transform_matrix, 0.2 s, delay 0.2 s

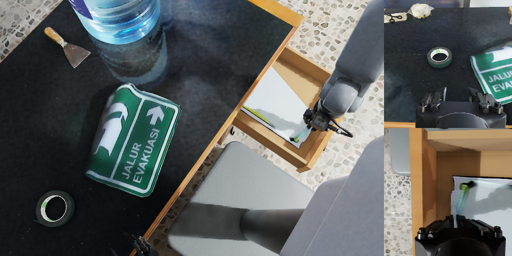R 66 -358 257, -13 -6 -99, 99 4 -13, 9. L 336 261 541, 72 0 -70, 0 -100 0, 45. Camera 243 110 1247, 16 -22 -96, -81 -58 0
right matrix: -0.045 0.991 -0.126 0.066 0.998 0.038 -0.057 -0.358 -0.052 -0.128 -0.990 0.257; gripper: 0.009
left matrix: 0.696 0.003 0.718 0.336 0.001 -1.000 0.003 0.261 0.718 -0.001 -0.696 0.541; gripper: 0.045

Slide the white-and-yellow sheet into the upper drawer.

right matrix: -0.045 0.990 -0.135 0.066 0.998 0.038 -0.057 -0.358 -0.051 -0.137 -0.989 0.257; gripper: 0.032
left matrix: 0.697 0.003 0.717 0.336 0.001 -1.000 0.003 0.261 0.717 -0.001 -0.697 0.541
